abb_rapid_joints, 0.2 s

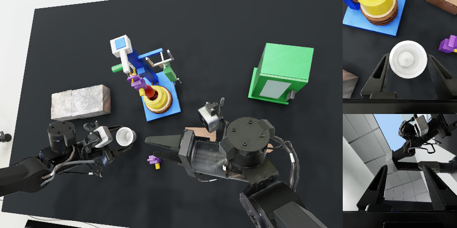R joints 31 80 -53 -25 49 84, 310 -54 274, 13 99 -9, -38 -3 -92, 56. L joints -31 91 -43 -21 -10 34, 342 105 78, 40 -59 -70, -86 -51 -6, 56. Camera 302 -190 703, 17 24 -96, 5 -97 -23
T_ROB_R: MoveAbsJ [31.2,79.7,-52.7,-25.1,49.1,84.3], vmax, fine, tool0;
T_ROB_R: g_MoveTo 55.8;
T_ROB_L: MoveAbsJ [-31.1,91.0,-43.5,-21.2,-10.2,33.9], vmax, fine, tool0;
T_ROB_L: g_MoveTo 55.8;

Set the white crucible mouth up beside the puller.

T_ROB_R: g_MoveTo 57.4;
T_ROB_L: MoveAbsJ [-30.7,94.7,-49.5,-14.8,-8.2,30.7], vmax, fine, tool0;
T_ROB_L: g_MoveTo 15.1;
